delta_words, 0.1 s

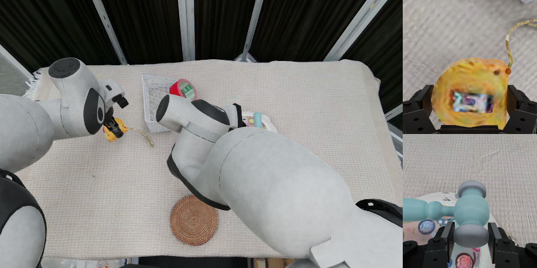R 149 723 270, 74 67 0, 1 -2 -100, 32. L -309 772 342, 0 100 0, 66 0 -75, 66. Camera 850, -1 93 38, 100 1 0

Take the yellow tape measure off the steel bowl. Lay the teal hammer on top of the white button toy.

R left 11 down 11 away 7 tipaway 1 tipright 3 close 31 L left 5 down 19 away 4 tipaway 0 close 40
